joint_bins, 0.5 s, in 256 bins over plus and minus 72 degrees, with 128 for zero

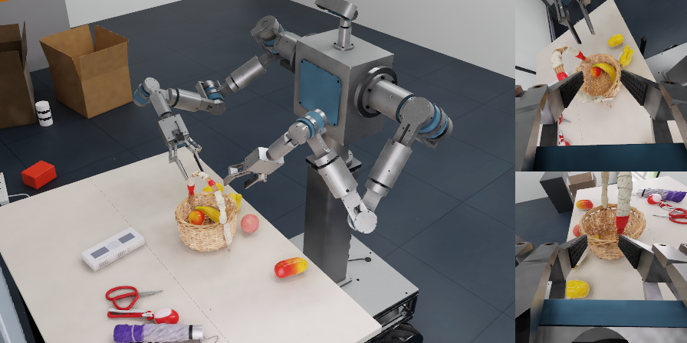R joints 144 -71 -95 -63 74 109 -64, 491 -149 168, -1 80 -60, 99 -7 -10, 54. L joints -129 -85 130 -120 -49 99 40, 450 55 232, 18 -63 -76, -90 21 -38, 65. Camera 1204 1305 1275, -46 -69 -56, -83 56 0

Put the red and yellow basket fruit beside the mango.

138 127 129 152 132 125 105 150 140 123 164 135 177 105 143 180
